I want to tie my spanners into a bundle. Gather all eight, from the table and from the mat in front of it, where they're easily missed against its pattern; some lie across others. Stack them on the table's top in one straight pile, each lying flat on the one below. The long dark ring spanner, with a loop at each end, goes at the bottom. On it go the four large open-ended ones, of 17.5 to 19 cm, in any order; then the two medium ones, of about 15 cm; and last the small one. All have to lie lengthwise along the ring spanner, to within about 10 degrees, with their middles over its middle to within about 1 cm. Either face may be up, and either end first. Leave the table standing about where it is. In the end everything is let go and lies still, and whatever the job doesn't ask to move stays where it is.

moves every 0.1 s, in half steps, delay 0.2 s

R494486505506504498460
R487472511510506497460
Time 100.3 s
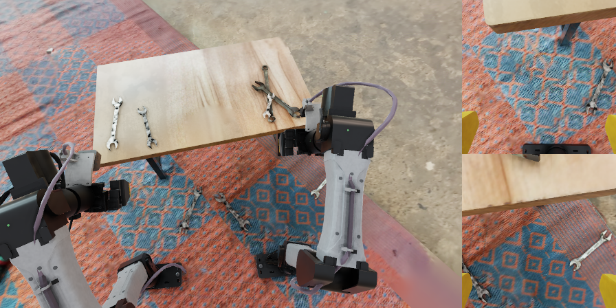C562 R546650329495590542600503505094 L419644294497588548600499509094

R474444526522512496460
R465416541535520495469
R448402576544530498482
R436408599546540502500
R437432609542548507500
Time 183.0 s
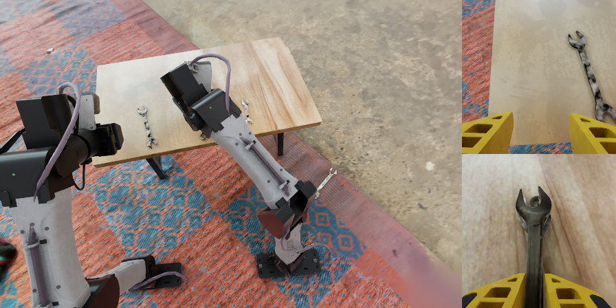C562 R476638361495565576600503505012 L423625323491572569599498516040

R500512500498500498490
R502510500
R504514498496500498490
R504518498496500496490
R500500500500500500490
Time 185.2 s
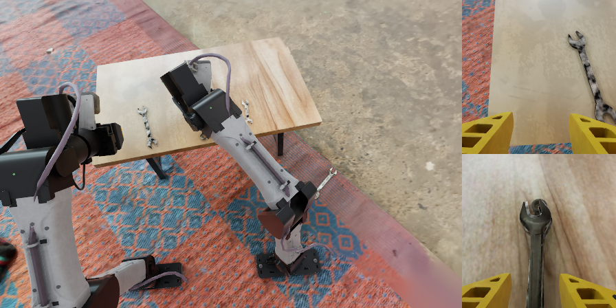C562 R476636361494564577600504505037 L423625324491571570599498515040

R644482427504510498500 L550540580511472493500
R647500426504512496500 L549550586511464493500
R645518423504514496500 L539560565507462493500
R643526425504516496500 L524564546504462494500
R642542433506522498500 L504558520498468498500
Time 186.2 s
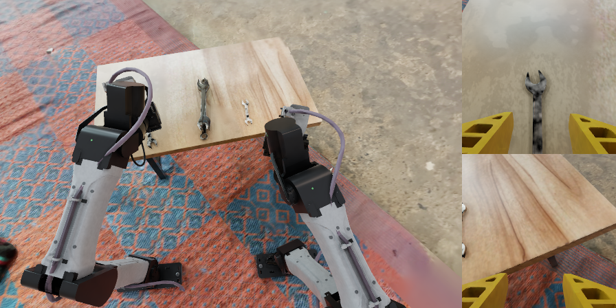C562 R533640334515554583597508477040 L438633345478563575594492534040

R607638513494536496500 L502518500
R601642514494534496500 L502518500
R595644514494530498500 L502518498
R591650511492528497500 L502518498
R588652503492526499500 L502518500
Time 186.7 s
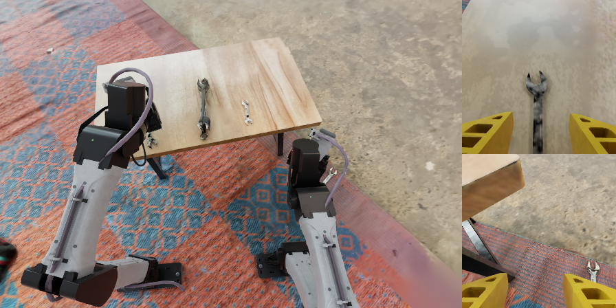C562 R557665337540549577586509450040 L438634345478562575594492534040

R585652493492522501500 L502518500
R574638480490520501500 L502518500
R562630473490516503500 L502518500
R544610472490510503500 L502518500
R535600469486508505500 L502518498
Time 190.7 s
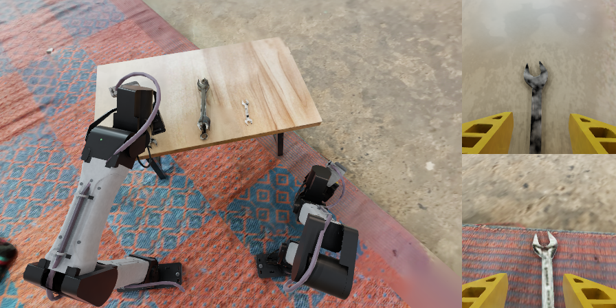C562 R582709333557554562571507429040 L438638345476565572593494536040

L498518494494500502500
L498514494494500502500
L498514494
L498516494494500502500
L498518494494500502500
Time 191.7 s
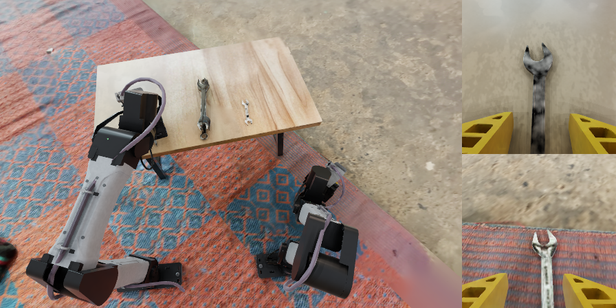C562 R582709333557554562571506430040 L438645344474569568593498537040

L500500500500500500500
hold
hold
hold
L500500500500500500460
L500500500500500500460
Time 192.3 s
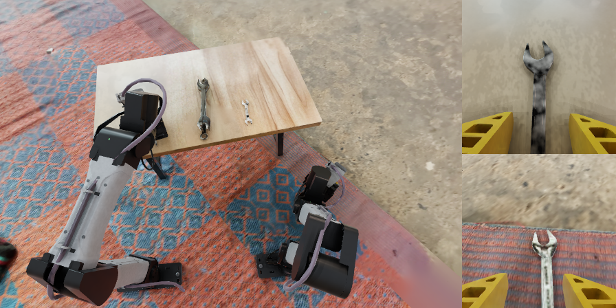C562 R582709333557554562571506430040 L438645344474569568593498537040

L500500500500500500485
L500500500500500500491
L500500500500500500491
L500500500500500500491
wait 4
L500490500502500498491
L502480502506500498491
L502464506510500497491
L501448508514500495491
L509428515518502495491
L516410519523504494491
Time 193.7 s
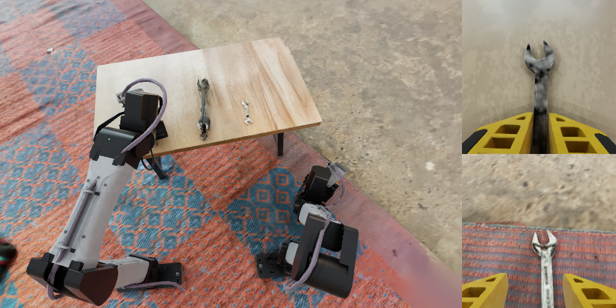C562 R582709333557554562571506430040 L438645344474568568593498537010

L541414539516510495491
L562426555510516497491
L582444573506520496491
L590456576504524498491
L593464566504524498491
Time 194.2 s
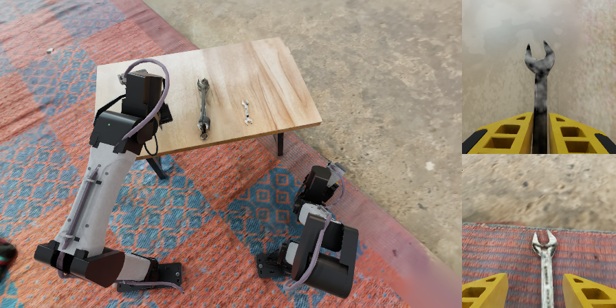C562 R582709333557554562571506430040 L445634353479564574594494533010

L592472554504524498491
L582480529504522500491
L573486512502522500491
L552486498502518500491
L537480495504514498491
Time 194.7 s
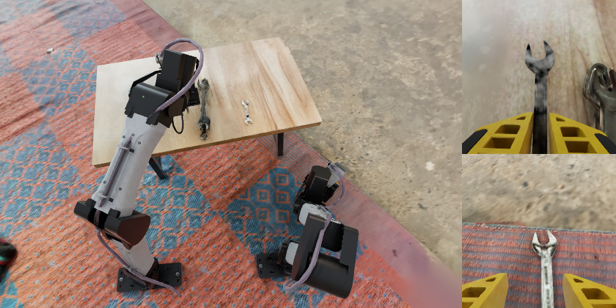C562 R582709333557554562571506430040 L464634365488566574598495520010

L518476495504508498491
L510474497506506498491
L506474498506506498491
L504476498506504498491
L504476498506504498491
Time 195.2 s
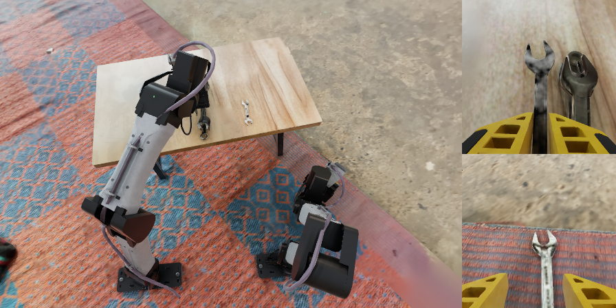C562 R582709333557554562571506430040 L469636364492567573599496515010

L504474498506504498491
L504476498506504498491
L502474500506504498491
L502476500506504498491
L502474500506504498491
L502476500506504498491
L502474500506504498491
L502476500506504498491
L502474500506504498491
L502474500506504498491
L502474500506504498491
L502474500506504498491
L502474500506504498491
L502480498504504498491
L502488498
L500494498
L500496498
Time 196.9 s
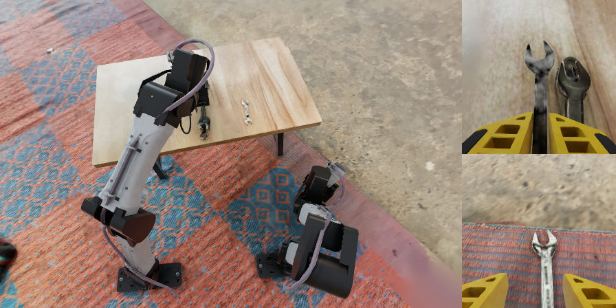C562 R582709333557554562571506430040 L470633364493566575599495513010

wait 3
R502504500 L506498496
R504506500498500502500 L510498495500504500491
R502512498 L517498493
R502512498496500502500 L519498493500504500491
R502510500 L517498493
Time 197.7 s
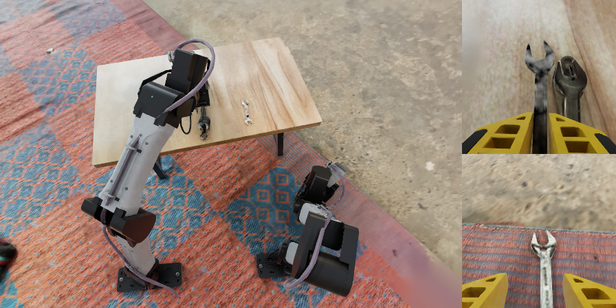C562 R582710333557554562570507429040 L471633364494566575599495512010

R504508500496500500500 L516498495500504500491
R504506502 L516500495
R504508502496498500500 L518502495500504500491
R506506502 L519502493
R504504502496498502500 L516502495500504500491
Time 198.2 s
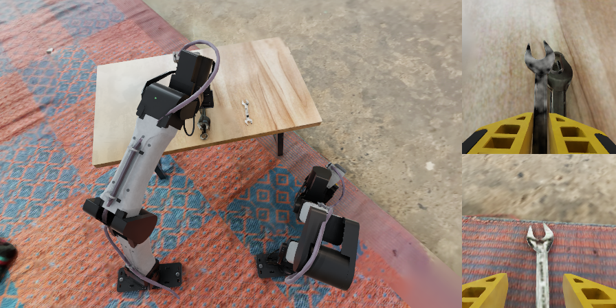C562 R583712332556557560570505429040 L474632363496566575599495509010

R504506504 L514504495
R506510504496498502500 L514504495
R506510504496500502500 L514504495500504500491
R504508506496500502500 L510504497
R503504508496498500500 L504504500
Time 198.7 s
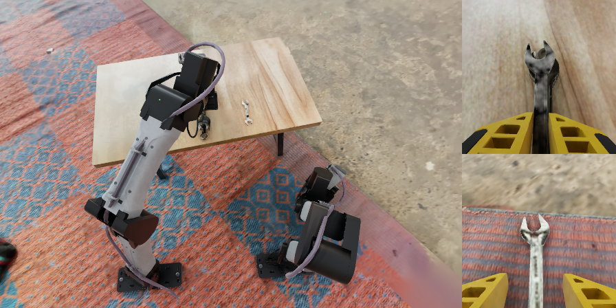C562 R583716331555560557570503429040 L477632361498566575600495506010

R503504508 L502504498
R503504508498500500500 L502504498
R504506506498500502500 L502504498
R502506506496500502500 L502504500
R500500500500500500500 L500500500
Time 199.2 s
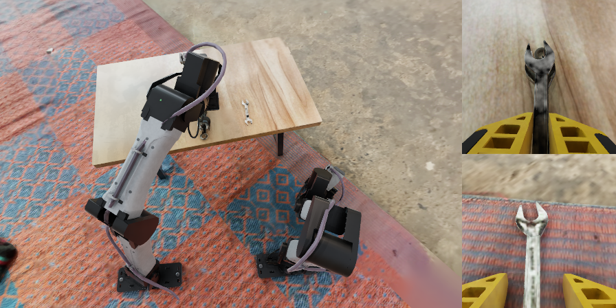C562 R583719330555563556570502429040 L478632361499566575600495506010

hold
hold
hold
R500502498500500500460 L500506500
R500502500500500500460 L500512500498500502491
R500502498498500500486 L500516500
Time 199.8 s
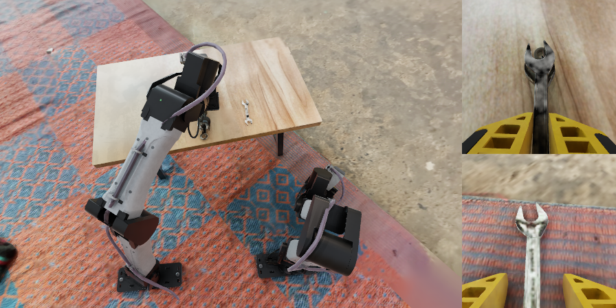C562 R583719330555563556570502429027 L478632361499566575600495506010

R500502500498500500490 L500522498494500504491
R500502500498500500490 L500524498494500504491
R500502500498500500490 L500524498494500504491
L500530496492500505491
L500532496492500505491
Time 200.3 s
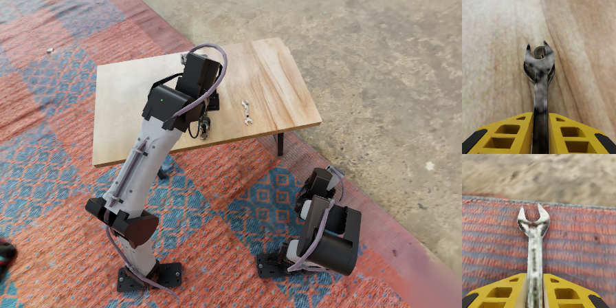C562 R583719330555562556570502429011 L478633361499566575600496505010

L500532496492500505491
L500532496492500505491
L500528496492500503491
L500528496492500503491
L498530496492500505491
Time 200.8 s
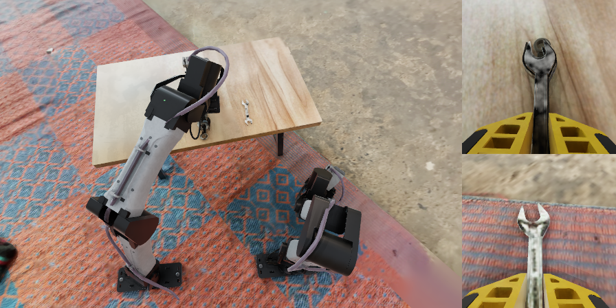C562 R583719330555562556570502429011 L478636361498568573600497506010

L498534496492500505491
L498534496492500505491
L498534494490500505491
L500500500500500500491
hold
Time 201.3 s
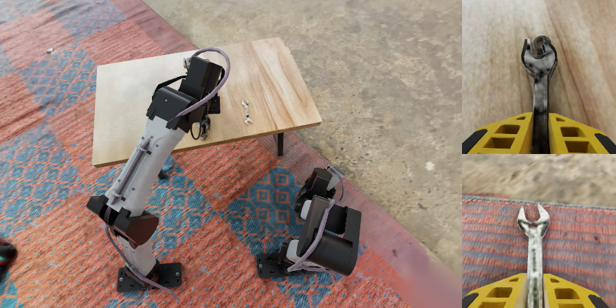C562 R583719330555563556571501429011 L478637362497569573600498506010

hold
hold
L500506498
L500510498496500502491
L498514496
L498516496494500504491
L498522494494500504491
L498524494492500503491
L498530494492500505491
L499532492490500505491
L497538492488500505491
L497540490487500507491
L497544490485500507491
L500500500500500500491
hold
hold
hold
L500502498500500500517
L500502498500500500517
L500502498498500500514
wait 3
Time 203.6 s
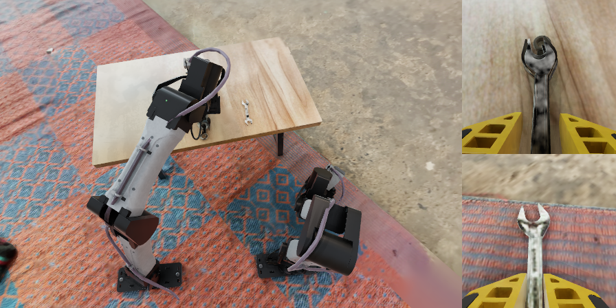C562 R584719331555563555570501429011 L478637361497569573600498506026

R500490502504500498490 L500492502502500498500
R502480506508500497490 L502482502506500496500
R503464508512500495490 L502468502508500495500
R505448512519500493490 L502456502513500493500
R504420520525500490490 L483444493513500493514
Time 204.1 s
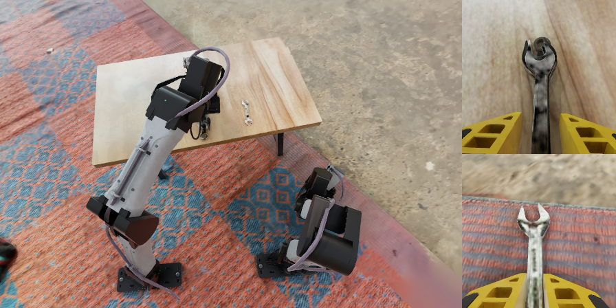C562 R584719330555563555570501429011 L478636361498568573600497506026

R504398528529500488490 L463446481508502495514
R497368536531500488490 L425448454502504498507
R492338548533500489490 L385444430498504502500
R486306549537500489490 L357448408496502502500
R481294541539502491490 L355464402494502504500
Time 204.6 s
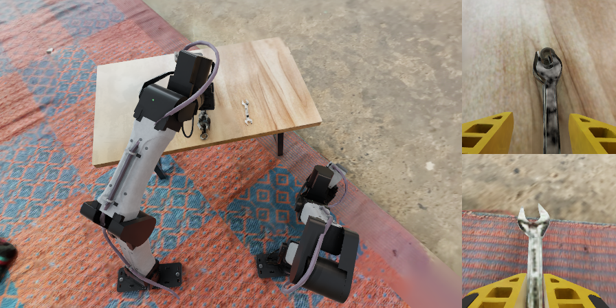C562 R583709331556559558571501429011 L472630359500567575600495504040

R472290526541502493490 L364490399490502503500
R466290517541500493490 L374506399488500503500
R459292509538498497490 L388514403490498503500
R454294504536494499490 L399512408492498501500
R439302509534488501490 L420514419494498502500
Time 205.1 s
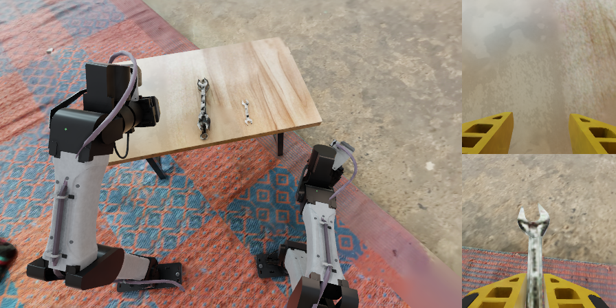C562 R576677336556551565573505432011 L440623339494570572599497511040

R427310514530482502490 L435514433496498500500
R408330527522476504490 L460516451
R396348542516472505490 L473516464496502500500
R383378555509468507490 L490516477
R377396560507466507490 L497514486
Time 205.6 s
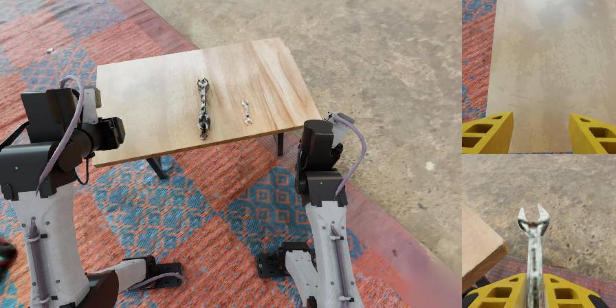C562 R560645339545548575583509445011 L424623326489571570598498517040

R368416564505468506490 L501512490
R364428563504468506490 L501512490
R360440563504472506490 L499512490
R360448563503472508490 L499512490
R359458561503476508490 L499510490
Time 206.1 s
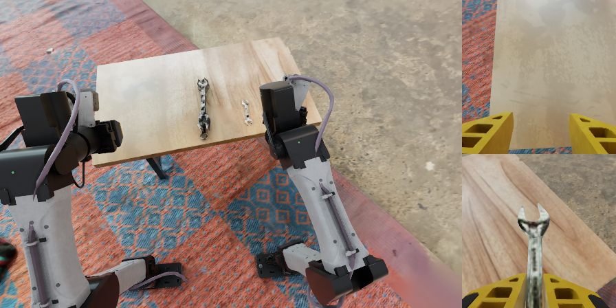C562 R531633353524555580595504468011 L423623325490571570599498516040

R359464559503478508490 L499510490
R364472549503480508490 L499510490
R374476540505482510490 L499510490
R396478524507486511490 L499510490
R411480511507486511490 L499508492
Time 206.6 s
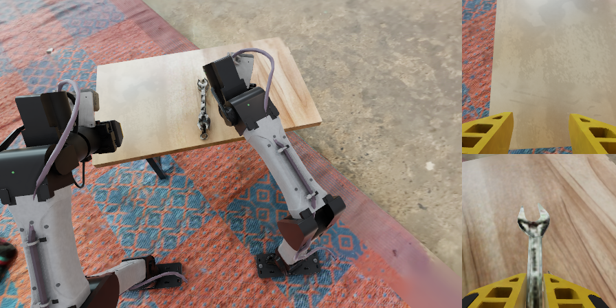C562 R500634366510561579599501487011 L423624324490571570599498516040

R436476497507490511490 L500504496
R454474492507492511490
R475468492509496511490
R486466497509498511490
R492466497509500511490
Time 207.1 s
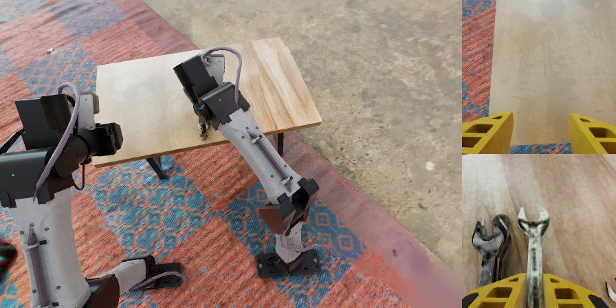C562 R485637367504563578600499496011 L423625323491572569599498516040

R492466499509500511490
R492468497509500511490
R492468497509500511490
R492468497509500511490
R492468497509500511490
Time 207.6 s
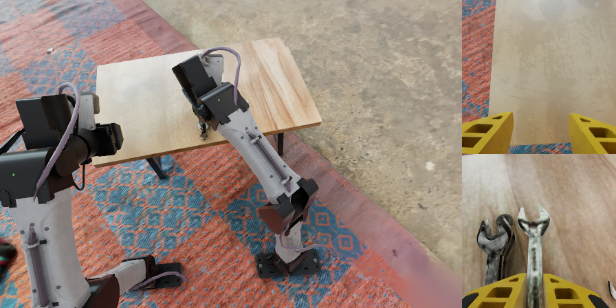C562 R485637367503563578600500496011 L423625323491572569599498516040

R492468497509500511490
R492468497509500511490
R492468497509500511490
R494470500509500511490
R498474500507500509490
R500480496504500506490
R502482496504500504490
R502486496
R502492496
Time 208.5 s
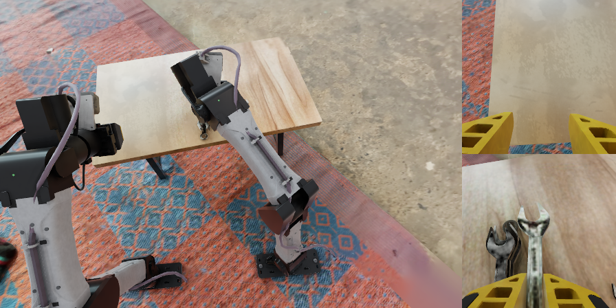C562 R483634367501561579600503496011 L423625323491572569599498516040

R502492496
R502490496
R502492496
R502492496
R502492496
R502492496
R502492496
R502492496
R489492489502496502490
R477494484502494502490
R468496477500490500490
R468498477500490500490
R475498482500492500490
R481498486
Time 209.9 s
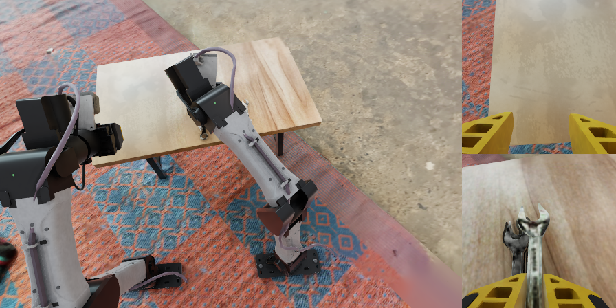C562 R479634365498560580600504500011 L423625323491572569599498516040

R491498491
R496498496
hold
hold
hold
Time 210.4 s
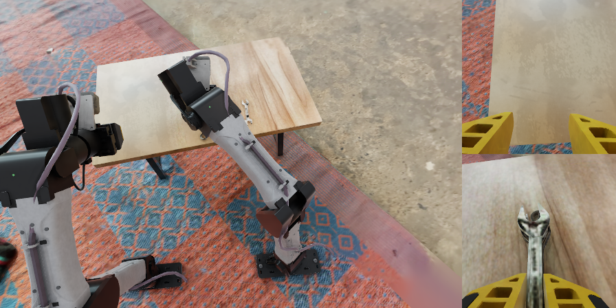C562 R476634363496561579600504503011 L423625323491572569599498516040

R502504498
R502510498498500498490
R502514498
R502520498494500496490
R502526496495500494490
R500528498495500494490
R500532498493500493490
R500530498495500494490
R500532498493500493490
R502534496493500493490
R502532498493500493490
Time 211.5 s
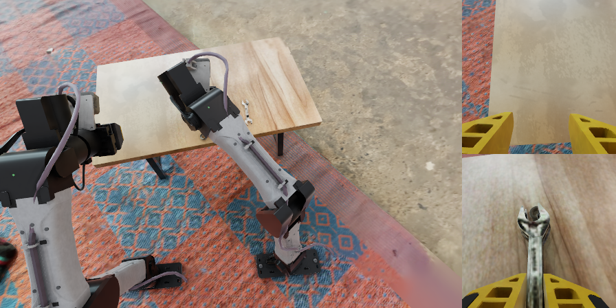C562 R476636362496562578600502503011 L423625323491572569599498516040

R502534498493500493490
R502532498493500493490
R502536496493500493490
R502534496493500493490
R502538496491500491490
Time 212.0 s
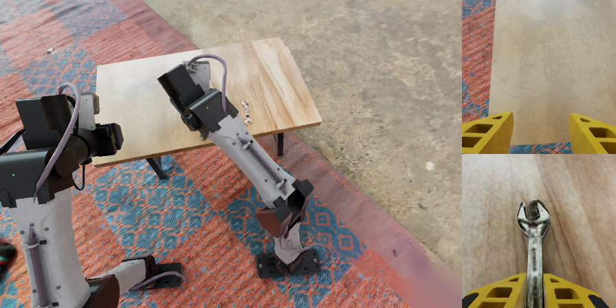C562 R476638362497563578600501503011 L423625323491572569599498516040

R500500500500500500490
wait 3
R500502500500500500517
R500502500500500500517
R500502500500500500513
hold
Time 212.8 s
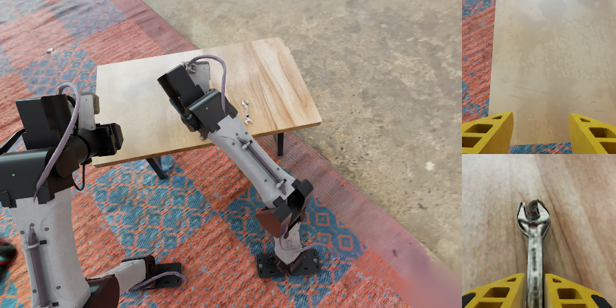C562 R476638362498563578600501502020 L423625323491572569599498516040

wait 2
R500492500502500502500
R500482500504500504500
R500466500507500507500
R500450500511500511500
R516440499513498511513
R534436497513498511513
R579450490511496507506
